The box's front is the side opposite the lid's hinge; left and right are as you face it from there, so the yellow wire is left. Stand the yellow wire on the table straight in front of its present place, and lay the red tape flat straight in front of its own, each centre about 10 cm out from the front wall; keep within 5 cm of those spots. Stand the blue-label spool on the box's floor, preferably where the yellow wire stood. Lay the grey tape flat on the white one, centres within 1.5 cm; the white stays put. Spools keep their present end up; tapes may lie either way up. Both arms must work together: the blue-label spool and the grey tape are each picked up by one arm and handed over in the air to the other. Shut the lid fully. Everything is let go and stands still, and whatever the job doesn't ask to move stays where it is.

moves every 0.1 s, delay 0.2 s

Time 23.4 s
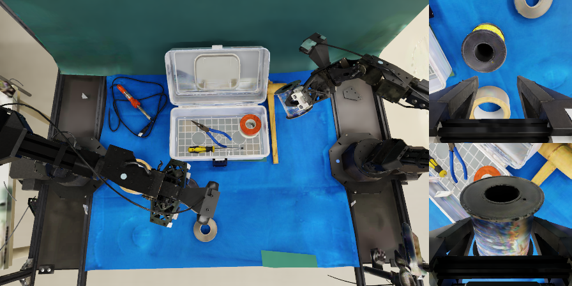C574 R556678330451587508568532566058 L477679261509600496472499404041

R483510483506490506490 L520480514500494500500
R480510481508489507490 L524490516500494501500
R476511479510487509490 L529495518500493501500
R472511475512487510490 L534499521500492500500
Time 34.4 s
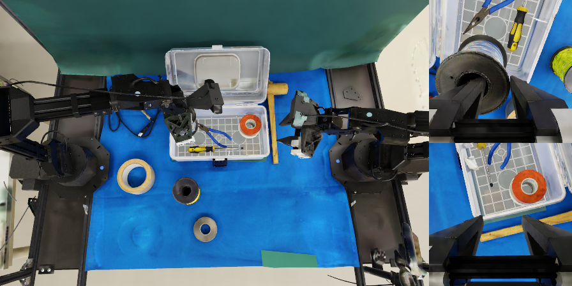C574 R547684307439578513520499598043 L480681311510599501526499403024

hold
hold
hold
hold
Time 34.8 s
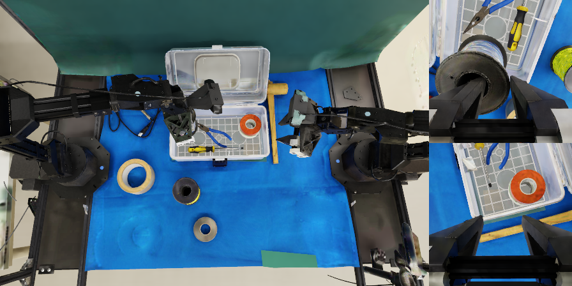C574 R547684308439578513521500598043 L479681311510599501526499403024

L501510501
L501520500
L501532500
L501540501
L501545501
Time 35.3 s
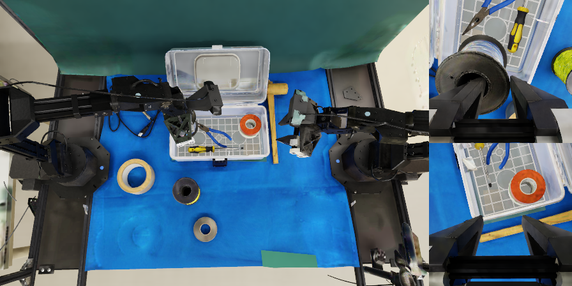C574 R547684308440579513521500598043 L479684311511599502526499403024

L500545500
L500538500
L500532500
L500526500
